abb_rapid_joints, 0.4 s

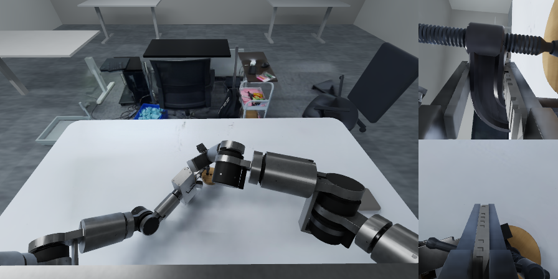R joints 155 -114 6 51 37 -62 -134, 512 29 147, 47 32 -82, 57 -82 0, 0. L joints -103 -98 155 -41 135 41 -66, 510 18 99, 80 -60 0, -4 -5 -100, 19. Torso joints 30. Base. Camera 81 -3 735, 68 -1 -73, -1 -100 0
T_ROB_R: MoveAbsJ [154.7,-113.7,6.2,50.6,37.4,-61.5,-134.3], vmax, fine, tool0;
T_ROB_R: g_MoveTo 0.0;
T_ROB_L: MoveAbsJ [-102.5,-97.8,155.4,-41.5,134.7,41.2,-65.6], vmax, fine, tool0;
T_ROB_L: g_MoveTo 19.1;
Set_torso [30.1];
Set_base [0.0,0.0,0.0];

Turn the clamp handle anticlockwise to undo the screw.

T_ROB_R: MoveAbsJ [151.0,-108.0,6.5,66.0,31.8,-68.7,-129.0], vmax, fine, tool0;
T_ROB_L: MoveAbsJ [-102.5,-97.9,155.3,-41.9,134.4,41.0,-65.0], vmax, fine, tool0;
T_ROB_L: g_MoveTo 0.0;
Set_base [-0.2,0.2,0.0];
